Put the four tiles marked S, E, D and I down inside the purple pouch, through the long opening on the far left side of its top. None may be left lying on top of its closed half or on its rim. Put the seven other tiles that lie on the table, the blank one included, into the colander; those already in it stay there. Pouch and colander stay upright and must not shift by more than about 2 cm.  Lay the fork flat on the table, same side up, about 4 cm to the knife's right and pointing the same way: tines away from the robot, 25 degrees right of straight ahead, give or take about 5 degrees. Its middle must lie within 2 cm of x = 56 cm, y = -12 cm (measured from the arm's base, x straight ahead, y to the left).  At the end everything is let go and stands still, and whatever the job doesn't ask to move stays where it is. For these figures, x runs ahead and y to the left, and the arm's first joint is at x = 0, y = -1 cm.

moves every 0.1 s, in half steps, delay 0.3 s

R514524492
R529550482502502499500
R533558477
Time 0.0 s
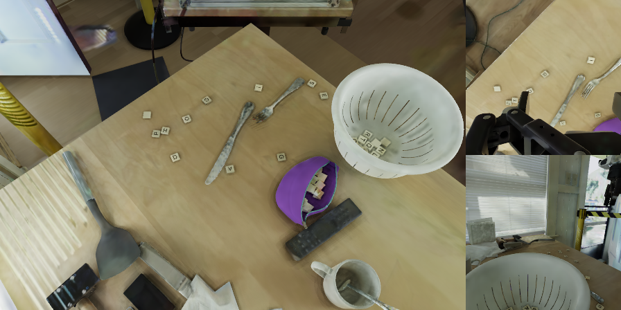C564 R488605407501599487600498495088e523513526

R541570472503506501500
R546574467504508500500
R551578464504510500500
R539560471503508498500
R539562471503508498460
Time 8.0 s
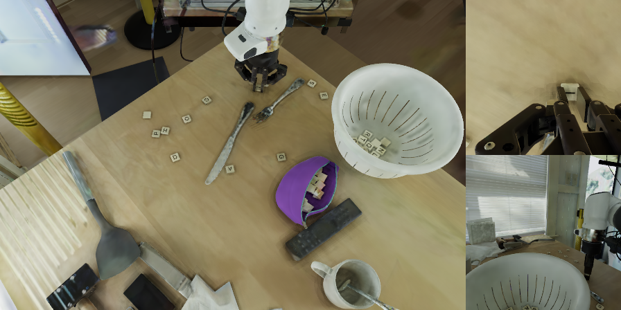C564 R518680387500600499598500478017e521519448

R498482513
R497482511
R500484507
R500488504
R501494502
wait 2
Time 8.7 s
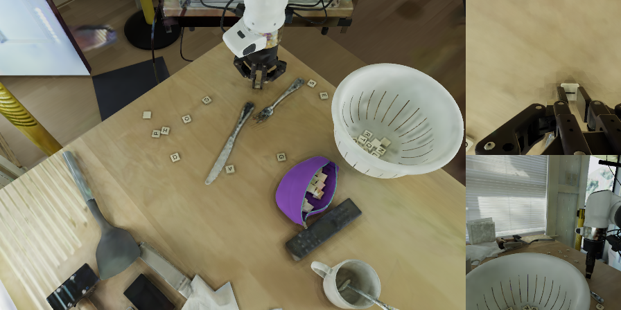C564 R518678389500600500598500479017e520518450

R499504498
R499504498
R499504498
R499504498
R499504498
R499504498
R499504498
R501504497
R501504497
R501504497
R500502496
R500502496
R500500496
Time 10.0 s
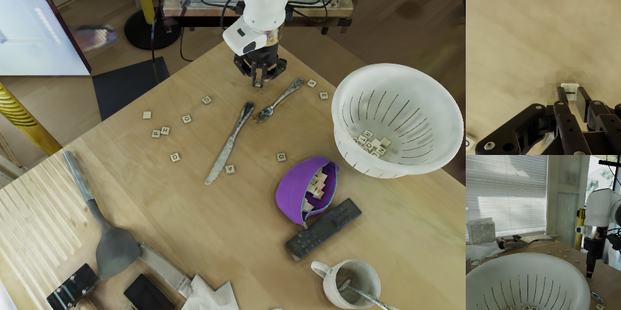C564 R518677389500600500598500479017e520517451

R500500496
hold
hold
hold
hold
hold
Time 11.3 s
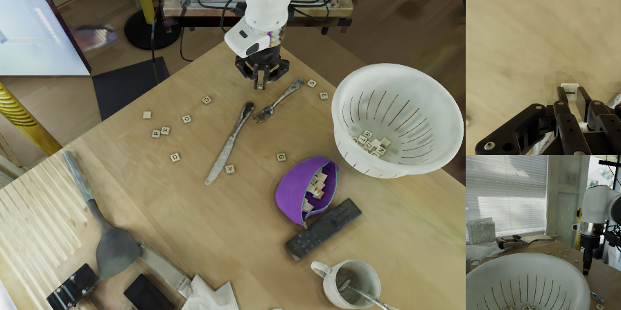C564 R519673384501600499599498486017e520516452

R516466443497464492490
R519470436497460492490
R517478447499468494490
R519482436499466491490
R522484430499462491490
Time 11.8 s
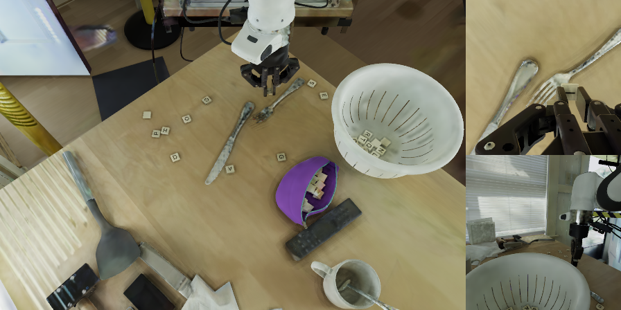C564 R523662371508600495599493512017e519515454

R518488442499470491490
R519488432501468490490
R522488425501462490490
R518492437502468492490
R521492428501466490490
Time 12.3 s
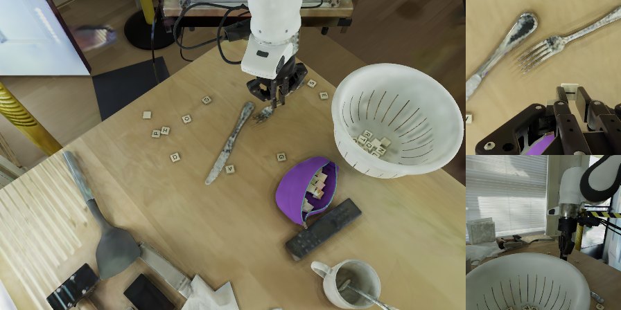C564 R527658359513599495593489534017e518517451

R523492423503462489490
R518494435501470490490
R520496426501468490490
R523498420503462489490
R518500435502468492490
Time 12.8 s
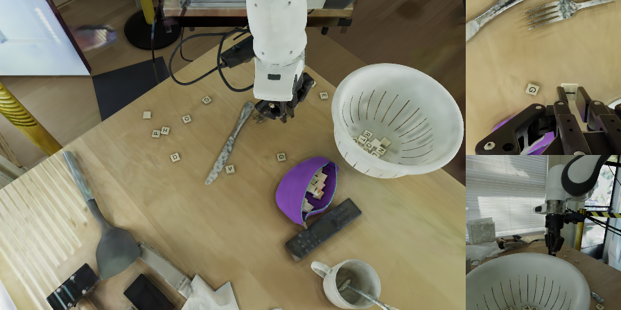C564 R531655347519598499583484554017e516522444

R520502426504466491490
R522506421505462492490
R516506431504468495490
R518512423504466495490
R521518416504462495490
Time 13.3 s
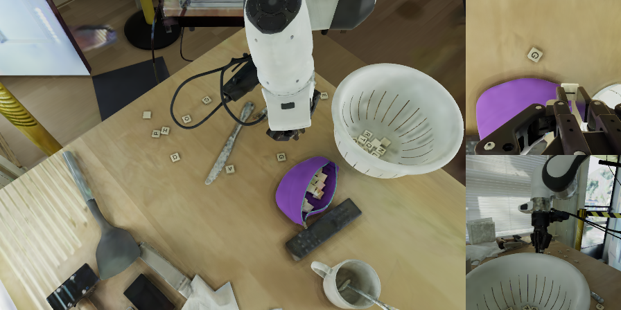C564 R536653336526596504568479570017e514530436

R518518426502468496490
R523528420503466498490
R527538418505462497490
R526536428504468500490
R528556435503480501490
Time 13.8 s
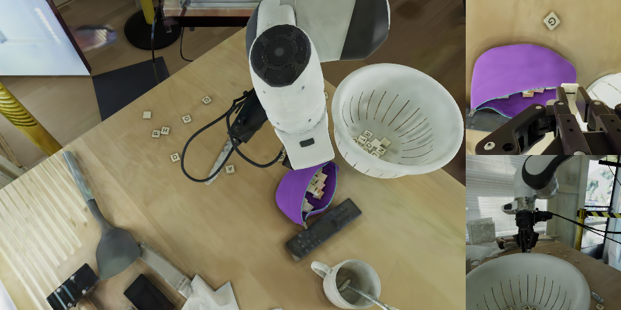C564 R540653324530595512550474582017e512542426

R526568446500490504490
R525572456501494506490
R520562464500496507490
R513554475500498507490
R508544486498498508490
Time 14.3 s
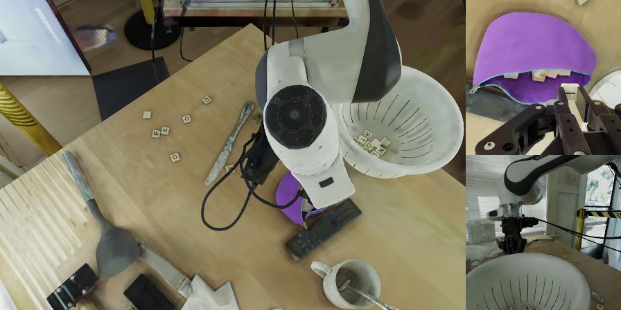C564 R546660315532593518537470588017e515559416

R503536493499498510490
R501530494499498510490
R500528493499498510490
R499524491496500509490
R498522497496500509490
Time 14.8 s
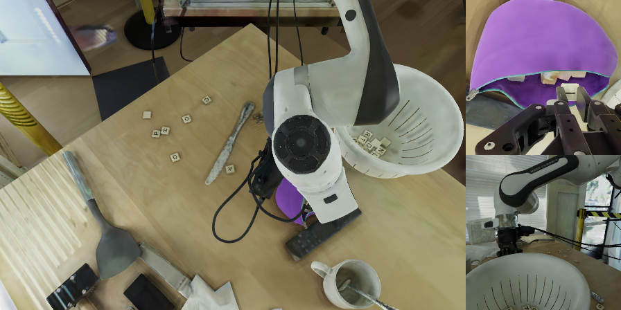C564 R550668313533592519536469588017e517568414

R496520500496500509490
R497520507496500509490
R495518508497500511490
R494514506499498510490
R493508504499498510514
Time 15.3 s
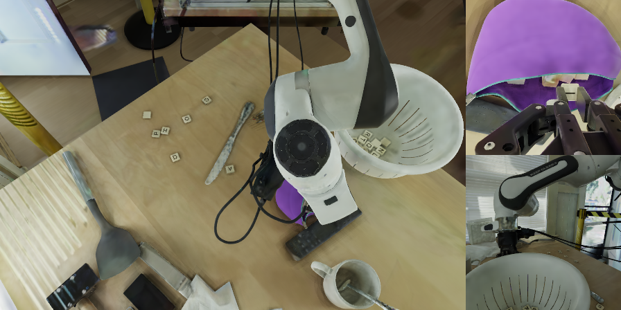C564 R550670313533592519536469588017e518570413

R492506503496498509512
R492506503496498509512
R492506503496498509500
R493504504498500508500
R496500505500500507500
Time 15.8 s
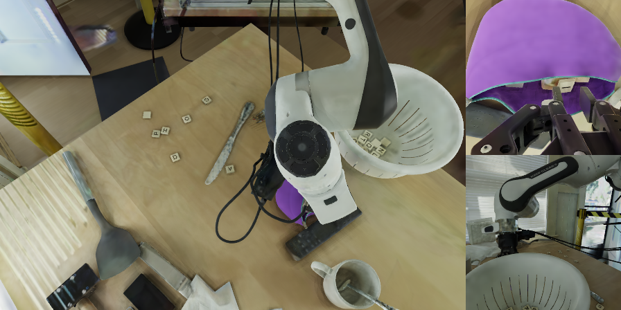C564 R551672313533593519536469588027e518570413

R497498502
R497498502
hold
hold
hold
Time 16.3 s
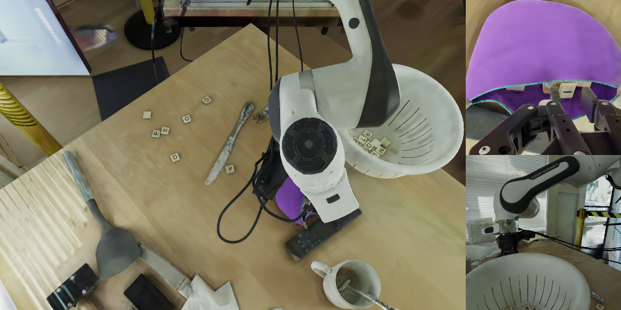C564 R550673314530594518535471589029e518569413

hold
hold
hold
hold
hold
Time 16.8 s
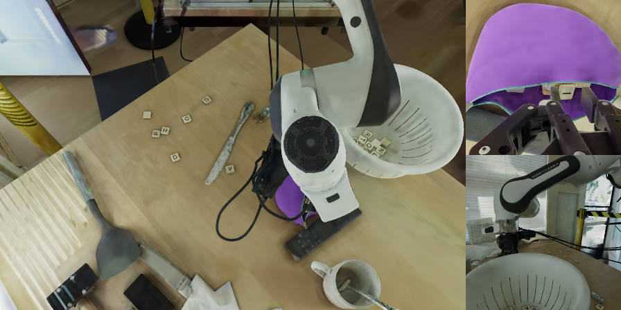C564 R550672314529594518536471589029e518567414

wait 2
R492468491
R482438485
R462408500498506501500
R444390523499512503500
R440406558500522504517
R443428590501528506517
R455452603501530506514
R468472616500532507500
R476482625500534507500
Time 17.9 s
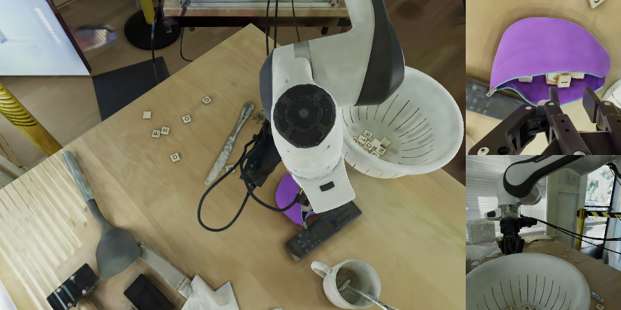C564 R542659313527595513543476587037e516557418

R482486624499534506500
R489490627500534507500
R492492625498536508500
R496494620498534508500
R505498619498534508500
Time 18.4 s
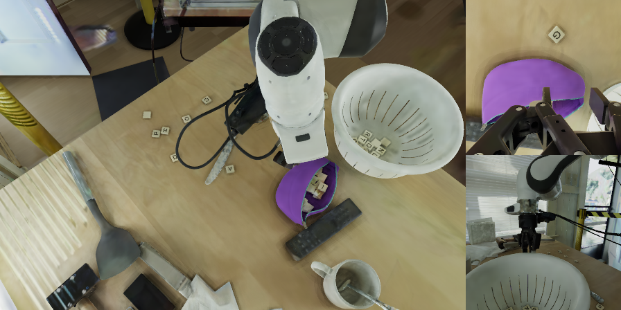C564 R537655326524597508559479578046e513538428

R511500618498534508500
R518502609498534508500
R526504606499534510500
R531506603499534510500
R533508595499532510500
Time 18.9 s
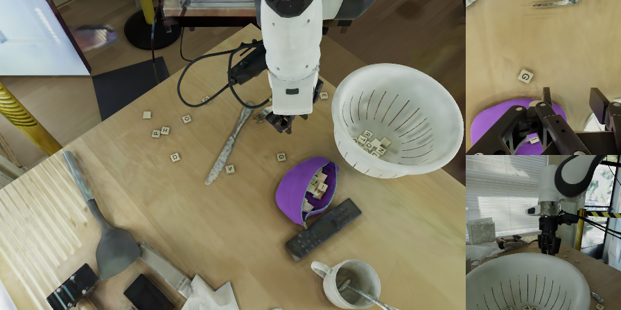C564 R535657345518598502576484563046e516525441

R540512591499532510500
R545516588500534512500
R545516580502532511500
R551520572502532511500
R558524563503532512500
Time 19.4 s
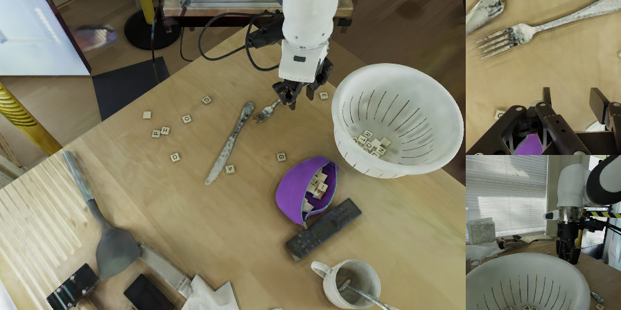C564 R541660362512599499588490546046e521518449

R557526554502530511500
R558534544502528511500
R552540531503524508500
R546544521503520508500
R540544511503516505500
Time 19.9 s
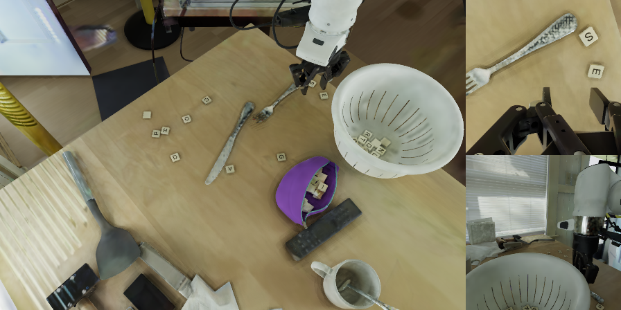C564 R551666376505600499597496525046e528516452

R525536503502510503500
R518534496
R514532492
R513532490
R513532490
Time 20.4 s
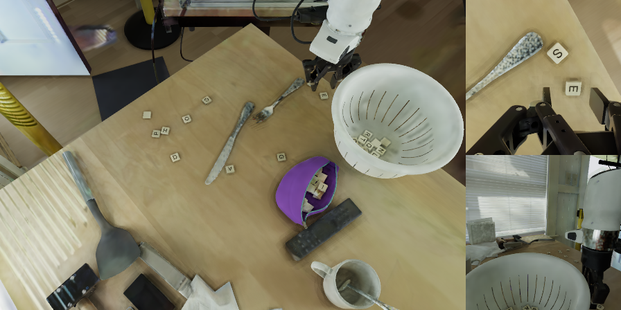C564 R559672382501600500599499512046e533518450

R514530489
R514526489
R511524491
R509524495
R507520496
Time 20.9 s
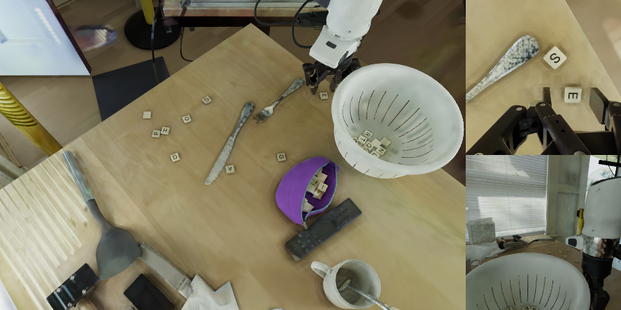C564 R560676382500600500599500511046e535520447

R506516494
R507512493
R507508493
R507508493
R507508493
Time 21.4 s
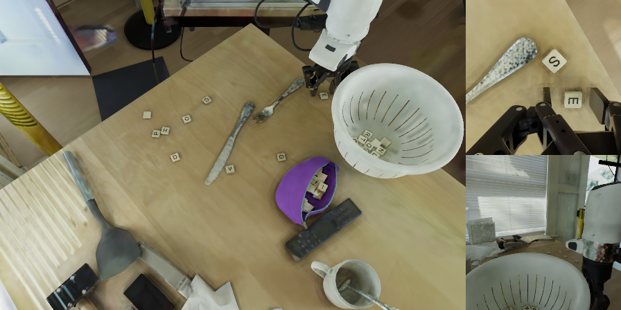C564 R560678383500600500599500511046e535522446

R507508493
R506506494
R502504496
hold
hold
hold
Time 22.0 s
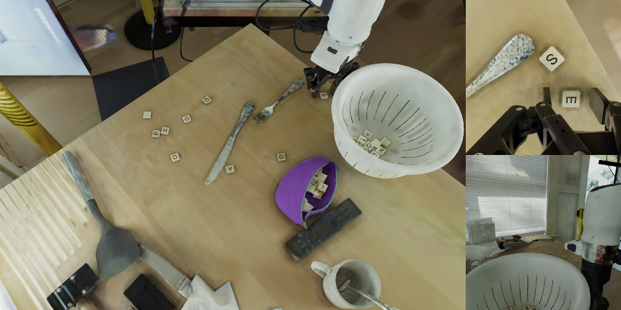C564 R561679382500600500599500512046e536522445

hold
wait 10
R498498501500500500460
R500498500500500500460
R500498500500500500460
R501498502500500500468
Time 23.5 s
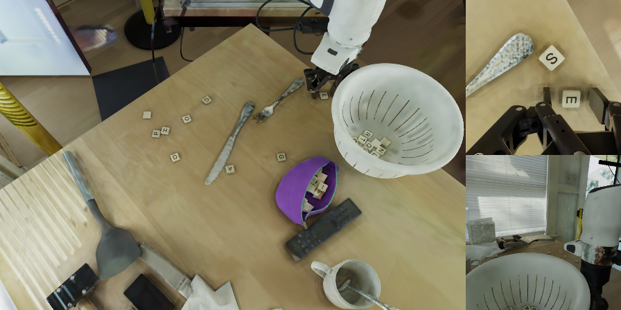C564 R561680382500600500599500512046e536523444

R501500502500500500478
R501500502500500500484
R501500502500500500484
R501500502500500500484
hold
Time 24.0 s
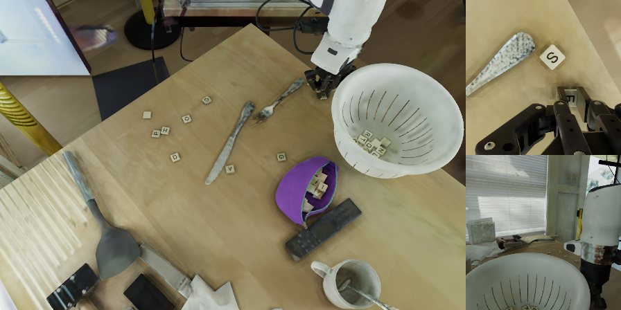C564 R561680381500600500599500512017e536523444

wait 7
R490468499500496500490
R479438497499492498490
R452408483500480496490
R427390470499470494490
R408392451499464491490
R404400437498460489490
R423424428500462488490
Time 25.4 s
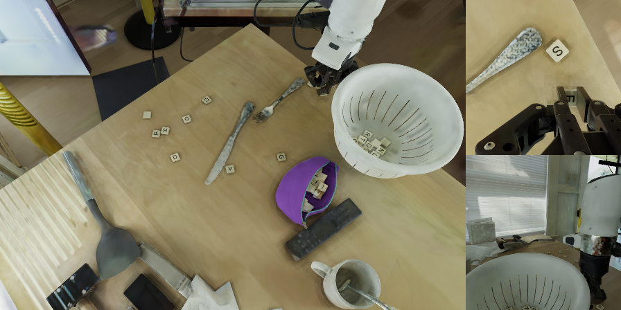C564 R560675381500600500599500514017e534520448

R443442420500464488490
R459458419500466488490
R473470411502468487490
R478478403502468487490
R483488396502470487490
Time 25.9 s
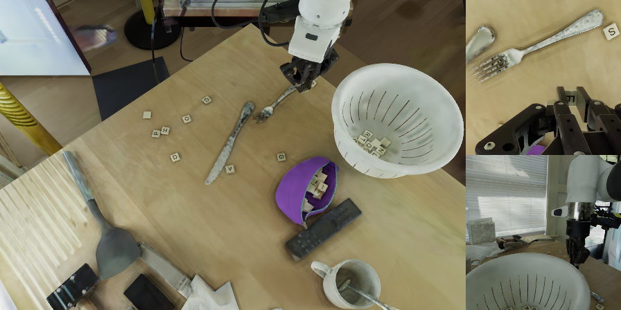C564 R541656369503600499593498537017e525514456

R487498388502470487490
R494504384503470486490
R497508382503470486490
R504512377503470486490
R509518377503470486490
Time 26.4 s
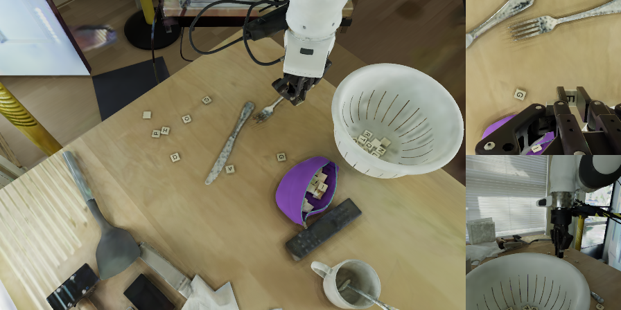C564 R536649355506600501585495553017e522517451

R513522377503470486490
R518528376503470486490
R519534375502470487490
R521538374502470487490
R514536402501476490490
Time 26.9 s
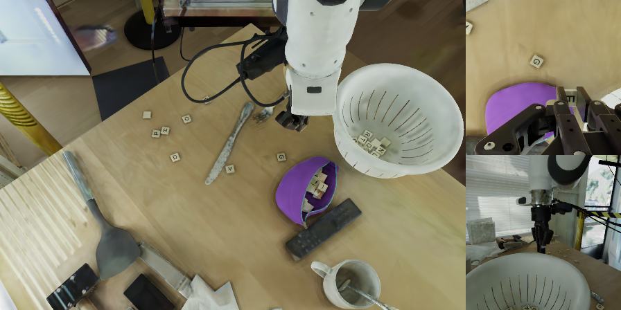C564 R536648337509600504574491566017e520526439

R517542405502476492490
R523548404502476492490
R529554395501474490490
R524550410499478491490
R523568423500484493490
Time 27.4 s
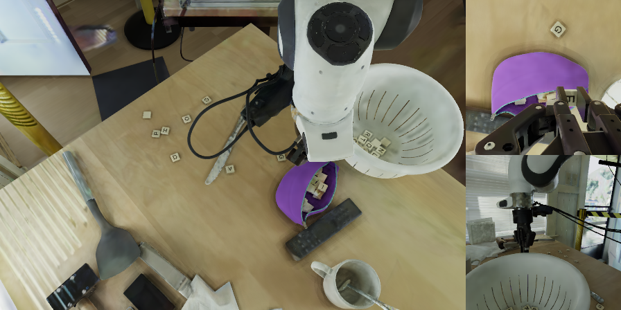C564 R539650323512599507565487575017e520537428

R521578435499490494490
R522580444500492496490
R518574453498494497490
R513566464498494497490
R508558471498496497490
